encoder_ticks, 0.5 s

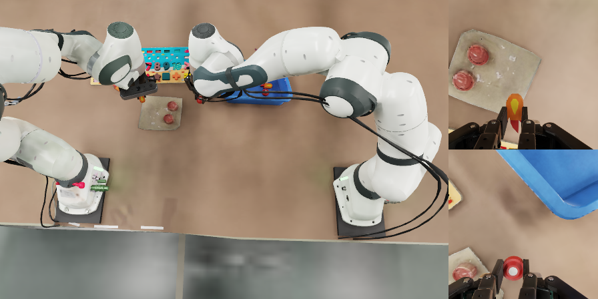R joints 56 35 7 -97 5 133 86, 303 88 87, -12 8 -99, -49 -87 -1, 29. L joints -25 -11 -13 -158 -1 141 122, 293 313 121, -7 9 -99, -37 92 11, 21. Camera -255 -27 1190, 30 1 -95, 4 -100 0
2682,2451,2124,946,2108,3567,3032,29,1767,1917,1896,256,2035,3648,3437,21

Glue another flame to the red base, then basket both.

2524,2390,2195,861,2289,3555,2863,0,1774,1914,1885,264,2045,3631,3414,0
